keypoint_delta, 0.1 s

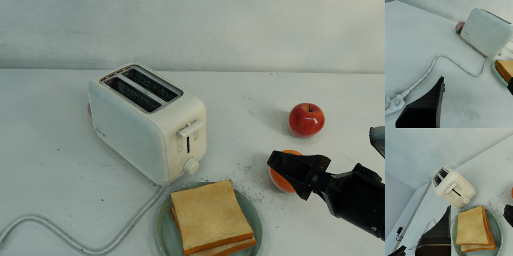R 153 338 293, -61 26 75, 67 68 30, 83. L -229 397 134, 7 41 91, 96 -29 5, 100. Camera 512, 2 67 74, 100 -3 0

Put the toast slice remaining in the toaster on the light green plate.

R502499497497499497504504500 L500500500
